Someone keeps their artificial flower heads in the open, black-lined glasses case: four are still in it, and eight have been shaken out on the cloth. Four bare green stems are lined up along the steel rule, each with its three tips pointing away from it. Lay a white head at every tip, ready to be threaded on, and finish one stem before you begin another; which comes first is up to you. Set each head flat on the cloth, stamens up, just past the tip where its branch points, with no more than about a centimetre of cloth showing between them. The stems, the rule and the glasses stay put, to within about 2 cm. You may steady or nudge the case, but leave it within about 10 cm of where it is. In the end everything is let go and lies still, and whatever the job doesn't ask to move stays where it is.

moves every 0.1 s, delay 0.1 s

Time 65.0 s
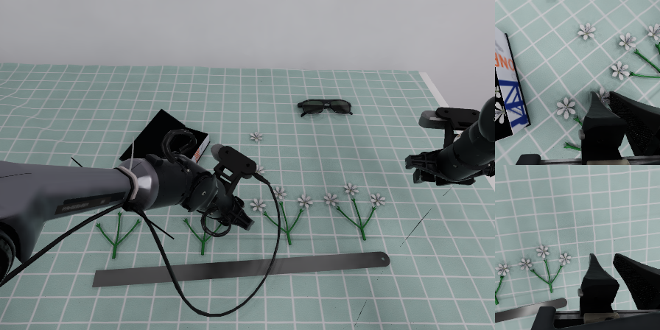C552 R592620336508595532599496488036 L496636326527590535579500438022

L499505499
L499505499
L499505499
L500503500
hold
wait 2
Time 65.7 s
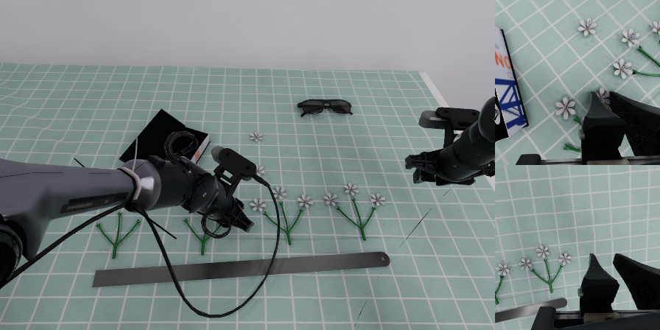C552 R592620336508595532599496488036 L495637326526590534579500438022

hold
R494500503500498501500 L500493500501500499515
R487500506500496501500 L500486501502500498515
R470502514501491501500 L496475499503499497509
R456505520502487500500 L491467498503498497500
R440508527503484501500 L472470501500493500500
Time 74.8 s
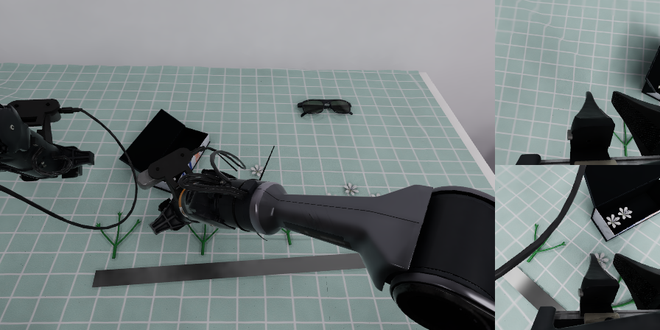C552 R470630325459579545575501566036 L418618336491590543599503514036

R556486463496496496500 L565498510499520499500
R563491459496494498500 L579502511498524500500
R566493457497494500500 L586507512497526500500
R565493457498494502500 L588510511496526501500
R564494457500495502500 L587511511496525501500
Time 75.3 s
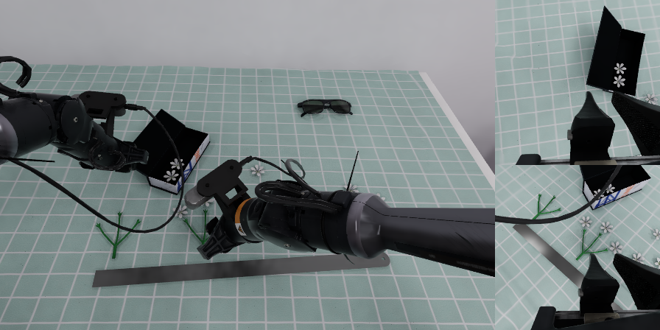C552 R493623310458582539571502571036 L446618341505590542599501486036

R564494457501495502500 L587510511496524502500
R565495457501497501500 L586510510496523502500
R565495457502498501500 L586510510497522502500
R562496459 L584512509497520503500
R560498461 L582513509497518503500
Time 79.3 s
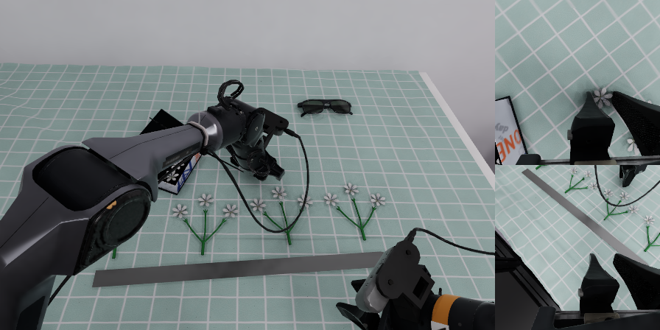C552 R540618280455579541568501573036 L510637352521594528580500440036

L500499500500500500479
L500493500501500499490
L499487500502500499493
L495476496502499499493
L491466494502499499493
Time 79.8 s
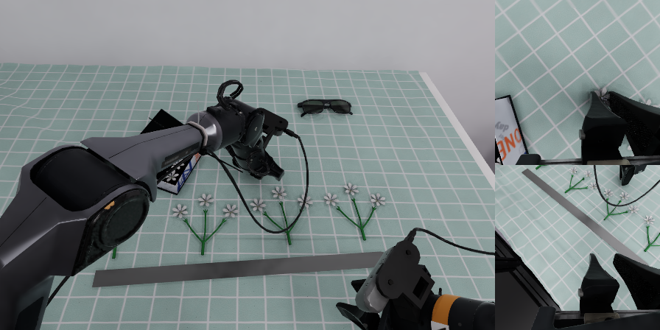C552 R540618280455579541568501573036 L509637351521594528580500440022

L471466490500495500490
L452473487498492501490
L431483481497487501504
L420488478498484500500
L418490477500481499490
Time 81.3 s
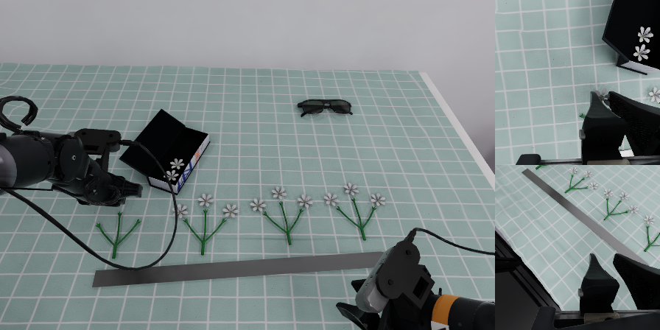C552 R540618280455579541568501573036 L439630328501594534600501495022

L499505502
L499502501500498499490
hold
L499501500500498500504
hold
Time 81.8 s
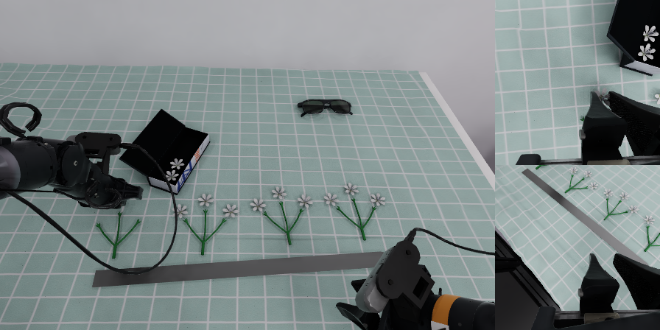C552 R540618280455579541568501573036 L439632328501594535600501495022

L499500501500499500490
hold
L500500500500500500504
hold
L500507502500500500490
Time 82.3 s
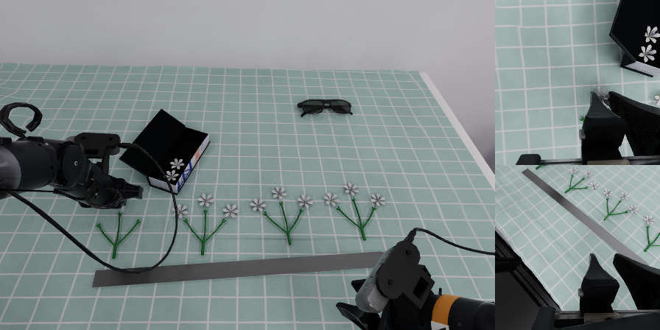C552 R540618280455579541568501573036 L439632328501594535600500497022

L500515504
L500516503500500500504
L500514502
L500508501500500500490
L500504500
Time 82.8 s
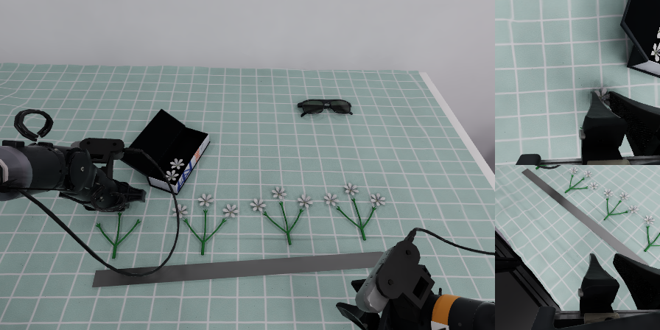C552 R540618280455579541568501573036 L439637329501594534600500497022

L500501499500500500504
hold
L500501499500500500490
L500493500503500500514
L500485500505500499508
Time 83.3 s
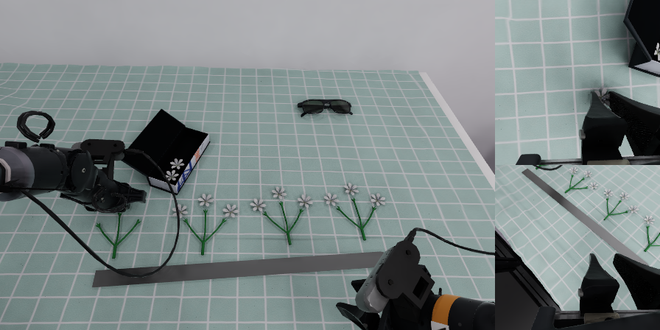C552 R540618280455579541568501573036 L439637329501594535600500497024

L502466502504501500500
L504451505
L518453514495507501500
L531461522490513502500
L548479530486520502500
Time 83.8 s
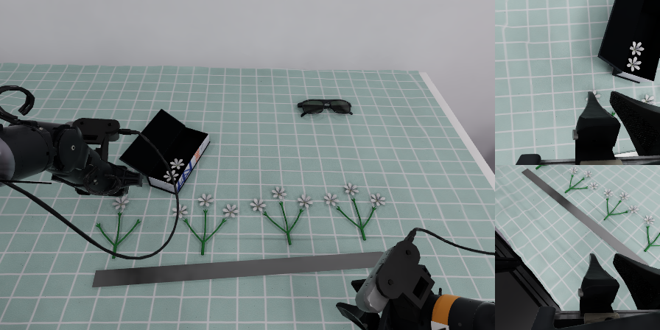C552 R540618280455579541568501573036 L441624333502593536600501494030

L558496533484524503500
L552508527487521502500
L543513520490516501500
L526515509494509500500
L514515503496504499500
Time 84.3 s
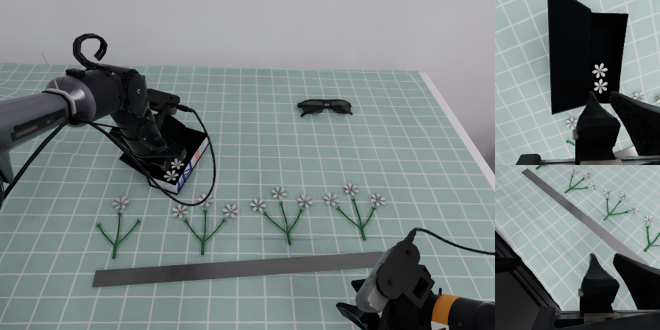C552 R540618280455579541568501573036 L459625346505598519594502467030

L507508499498502499500
L506501500
L506498501
L505497501
L506497501
L505497501
L505498501
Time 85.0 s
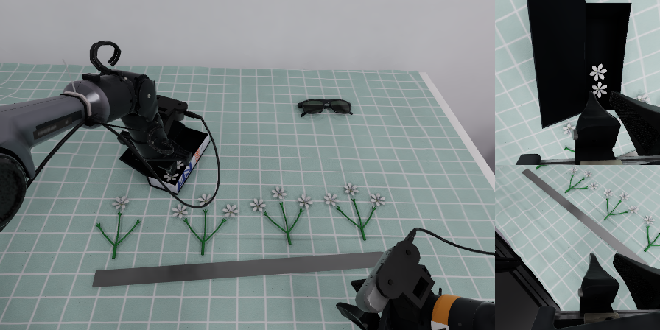C552 R540618280455579541568501573036 L461628346505599516594501465030

L504498501
L502498501
L501498501
hold
hold
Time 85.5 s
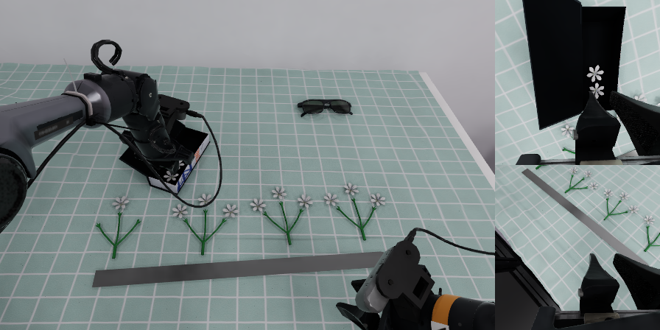C552 R540618280455579541568501573036 L462628346506598517594500465030

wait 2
L500508499
L500517499
L500523499
L499528497
L499524496
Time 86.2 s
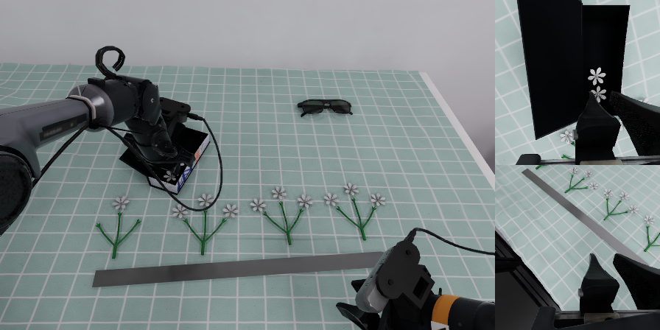C552 R540618280455579541568501573036 L462631347507598518594500465030

L499518496
L499511496
L499507497
L499506496
L499506496
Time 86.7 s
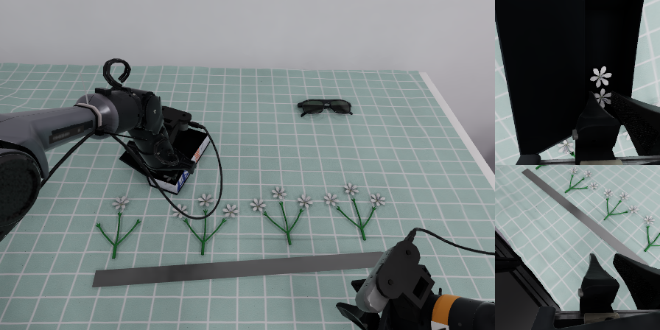C552 R540618280455579541568501573036 L462636347507598518594500465030

L499505496
L499505496
L499505497
L500503498
hold
hold
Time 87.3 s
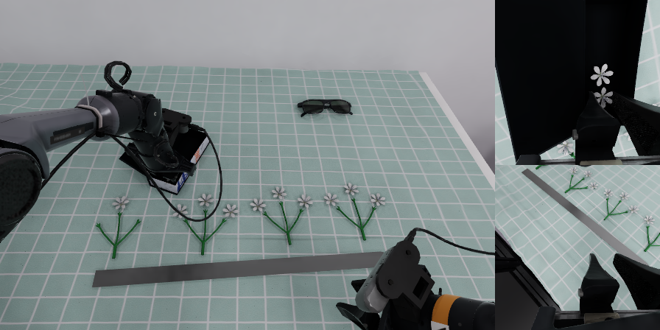C552 R540618280455579541568501573036 L462637346506598517594500465030

L500501499500500500485
L500500499500500500485
L500494499499500500492
L500488499499500500493
L499472498499500500493
L499457498
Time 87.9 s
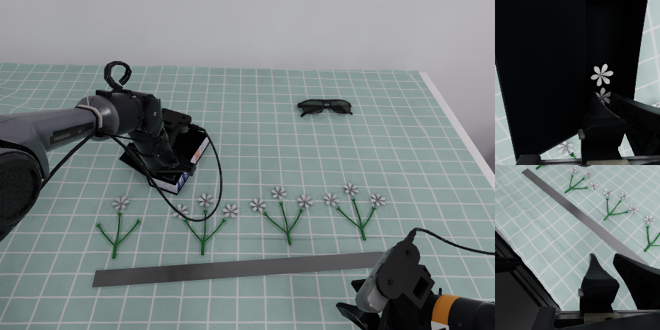C552 R540618280455579541568501573036 L462636346506598517594500465022

L495454489
L490461480
L482482464501499500490
L475501450500498500490
L475513454
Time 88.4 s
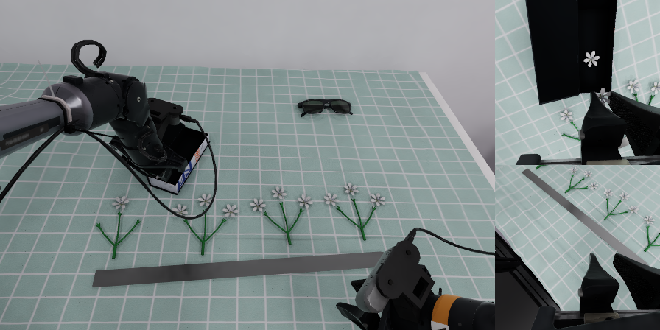C552 R540618280455579541568501573036 L459625336506599515593500464022

L478517464502497500490
L487513483503497499490
L493510495503498499490
L496503503503499499490
L497498505503499500490
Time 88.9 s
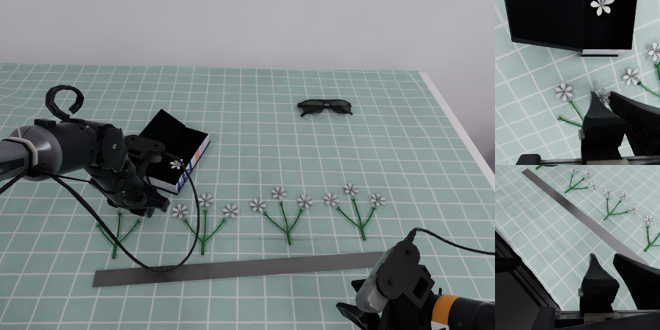C552 R540618280455579541568501573036 L453633323506599515594499466022

L497497504
L497497503
L496497503
L496497503
L497497503
L497497503
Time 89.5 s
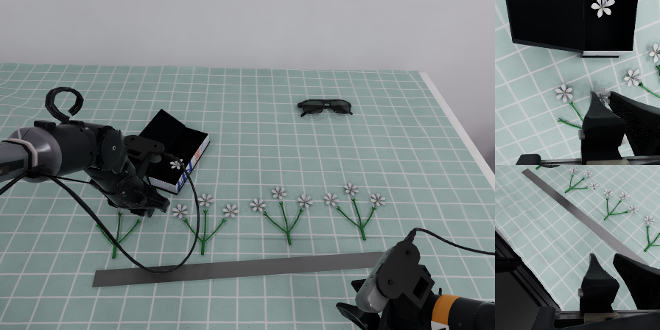C552 R540618280455579541568501573036 L453633323506599516594499466022

L498497502
L499497502
L500498502
hold
hold
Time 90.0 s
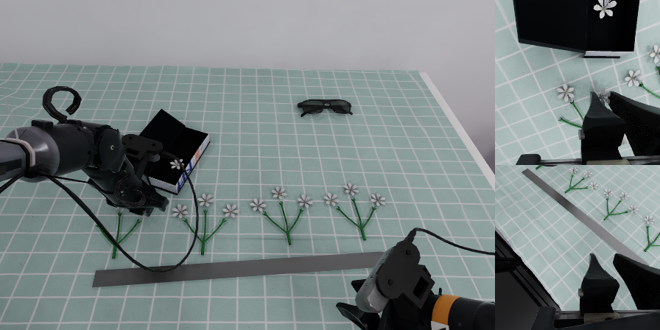C552 R540618280455579541568501573036 L452632324506598516594500467022

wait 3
L501506502
L502514502
L502517501
L501519499
L500515495
L500511494
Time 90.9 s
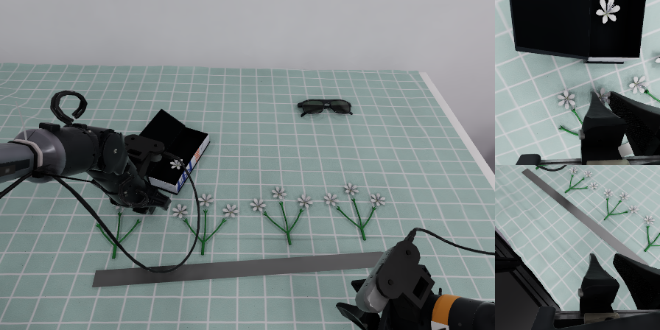C552 R540618280455579541568501573036 L453635326506598519594500467022

L499508494
L499508494
L500508494
L500508494
L500506495
L500504496
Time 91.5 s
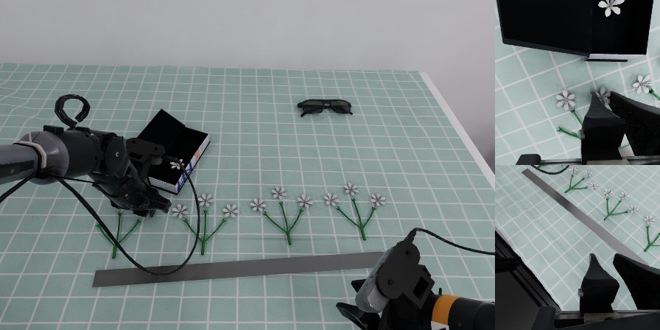C552 R540618280455579541568501573036 L453637325506598518595500467022

L500502498
hold
hold
hold
L501492500502501499514
L501485500504501499508
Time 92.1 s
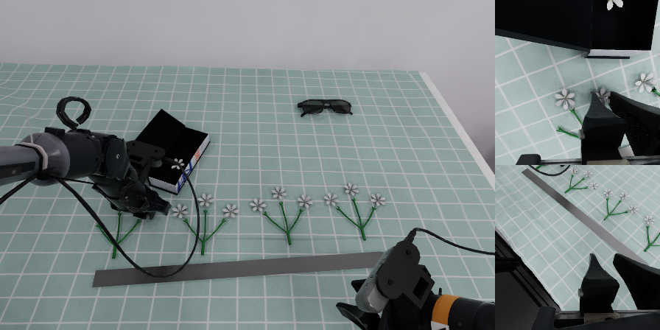C552 R540618280455579541568501573036 L452637325506598517595500467024

L503473508506501499500
L505464515506500498500
L513464534500501500500
L521466551495502501500
L525475559495501501500
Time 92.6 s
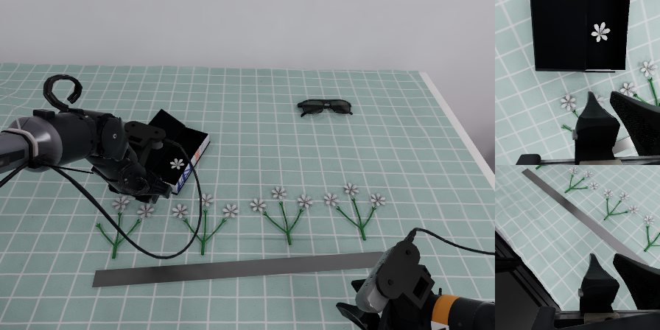C552 R540618280455579541568501573036 L455628332507598521594500466030

L525484558496501501500
L519495545
L514502534
L507508517
L503511507
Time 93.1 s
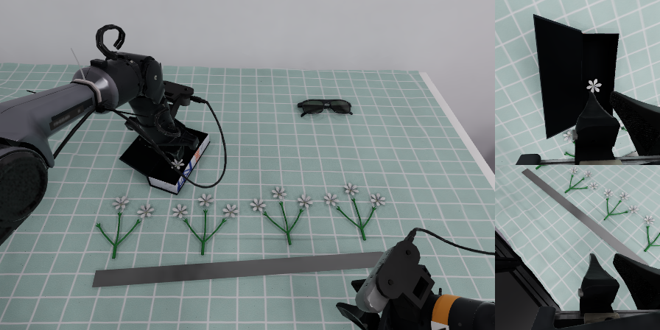C552 R540618280455579541568501573036 L464625353507598517594499465030

L501506501
hold
L501498501
L500497501
L500497501
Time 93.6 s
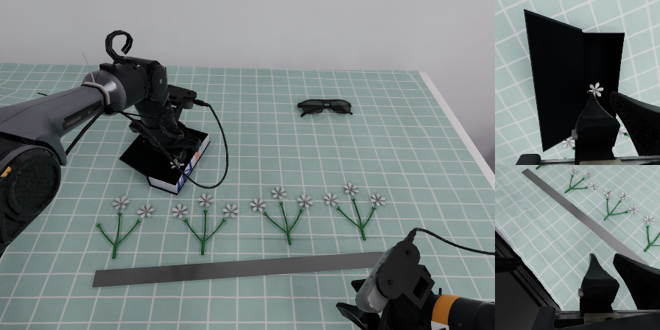C552 R540618280455579541568501573036 L464628354507599516594499465030

L500498501
L500498501
L500498501
L500498501
L500498501
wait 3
L501507501
L501515501
L501522500
L500528498
L500525497
